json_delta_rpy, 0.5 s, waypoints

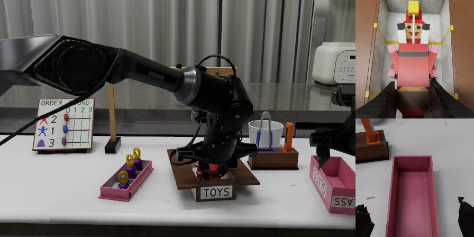R 342 -363 97, 76 -8 -64, -10 -100 0, 87. L 374 -111 43, 57 9 -82, 18 -98 1, 30. Camera -271 -71 323, 97 5 -25, 5 -100 0

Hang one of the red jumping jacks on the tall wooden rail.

{"right": {"position": {"x": -14.2, "y": 39.9, "z": 21.2}, "rotation": {"roll": -3.8, "pitch": -5.2, "yaw": 9.2}, "grip": 0.76}, "left": {"position": {"x": -7.8, "y": 4.6, "z": 37.0}, "rotation": {"roll": -0.1, "pitch": 0.0, "yaw": -0.1}, "grip": 0.20}}
